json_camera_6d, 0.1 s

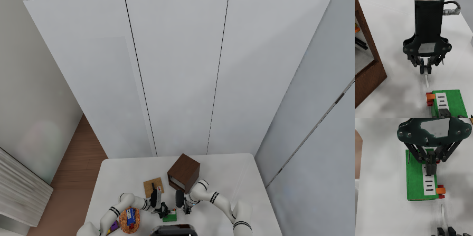R 49 577 1143, -22 68 70, -4 -72 69, 9. L -55 582 1119, 65 50 56, 4 72 -69, 0. Camera 1271, -3 -69 -72
{"right": {"position": [0.049, 0.577, 1.143], "rotation": [-0.976, -0.120, -0.183, -0.041, -0.724, 0.689], "gripper": 0.009}, "left": {"position": [-0.055, 0.582, 1.119], "rotation": [0.755, -0.473, -0.454, 0.038, 0.723, -0.690], "gripper": 0.000}}

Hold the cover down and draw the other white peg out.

{"right": {"position": [0.050, 0.579, 1.143], "rotation": [-0.976, -0.119, -0.182, -0.041, -0.722, 0.690], "gripper": 0.000}, "left": {"position": [-0.061, 0.587, 1.121], "rotation": [0.767, -0.465, -0.443, 0.037, 0.720, -0.693], "gripper": 0.000}}
